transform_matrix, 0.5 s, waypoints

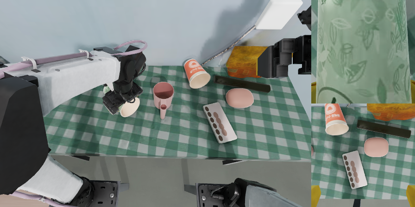R 268 -273 299, 46 0 -89, 1 -100 0, 94. L 313 138 46, 11 19 -98, 72 -69 -5, 80. Camera 46 5 549, 46 2 -89, 3 -100 0
right matrix: 0.890 0.011 0.456 0.268 0.010 -1.000 0.004 -0.273 0.456 0.002 -0.890 0.299; gripper: 0.094
left matrix: 0.685 0.720 0.111 0.313 0.697 -0.692 0.187 0.138 0.212 -0.051 -0.976 0.046; gripper: 0.080

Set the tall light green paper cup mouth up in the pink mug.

right matrix: 0.890 0.011 0.457 0.268 0.011 -1.000 0.003 -0.273 0.457 0.002 -0.890 0.300
left matrix: 0.476 0.877 -0.060 0.328 0.827 -0.470 -0.308 0.068 -0.298 0.097 -0.950 0.173; gripper: 0.074
